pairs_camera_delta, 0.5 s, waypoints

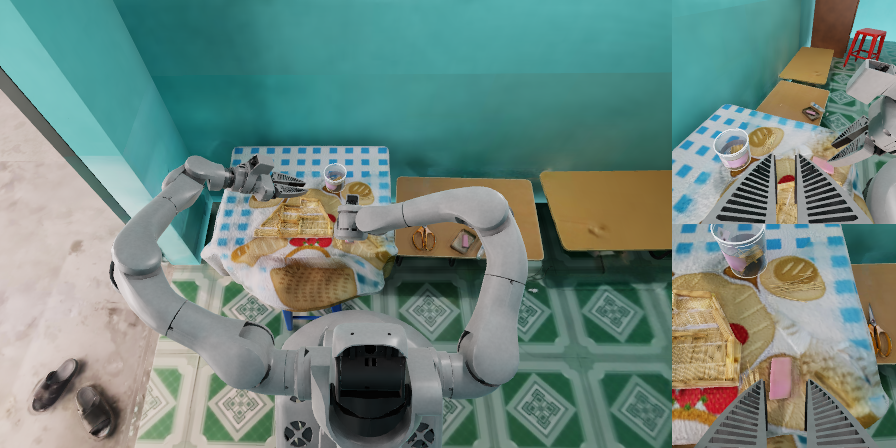R 53 28 1372, 5 11 99, 100 5 -5, 43. L -107 -113 1280, 78 5 62, 33 81 -48, 21. Camera 1502, -2 -51 -86

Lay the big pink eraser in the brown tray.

R: position x=-9 y=+2 z=-3 rotation rx=-0.3 ry=-0.3 rz=+0.4 grip=+1 | L: position x=+0 y=+0 z=+0 rotation rx=-0.1 ry=+0.0 rz=+0.0 grip=+1
